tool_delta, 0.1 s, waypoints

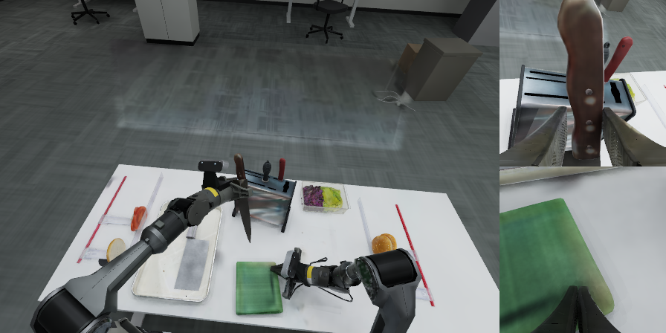R 113 862 291, -77 56 31, 36 -1 93, 0. L -10 573 447, 54 42 73, 83 -40 -38, 26. Camera 897, 3 75 66, 100 -3 0

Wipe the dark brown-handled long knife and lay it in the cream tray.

R493496501501496500500 L431468523516471480474
